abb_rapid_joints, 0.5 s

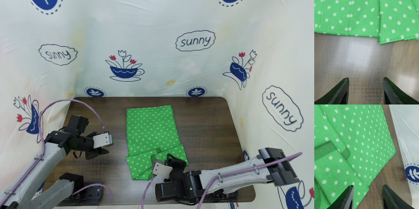R joints 97 69 37 -44 53 12, 107 -89 138, 78 24 -58, 63 -30 72, 31. L joints -12 56 37 -55 28 60, 166 196 125, 15 -51 -85, -97 -26 -2, 38. Camera -97 -17 880, 55 -3 -83, -2 -100 3
T_ROB_R: MoveAbsJ [97.4,69.1,36.5,-43.9,53.5,11.6], vmax, fine, tool0;
T_ROB_R: g_MoveTo 30.8;
T_ROB_L: MoveAbsJ [-11.7,55.6,37.2,-55.1,27.7,59.8], vmax, fine, tool0;
T_ROB_L: g_MoveTo 37.6;

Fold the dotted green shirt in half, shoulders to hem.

T_ROB_R: MoveAbsJ [69.2,34.9,25.4,-41.5,13.2,-23.8], vmax, fine, tool0;
T_ROB_R: g_MoveTo 36.6;
T_ROB_L: MoveAbsJ [-21.9,51.0,33.4,-51.2,24.4,49.0], vmax, fine, tool0;
T_ROB_L: g_MoveTo 38.0;
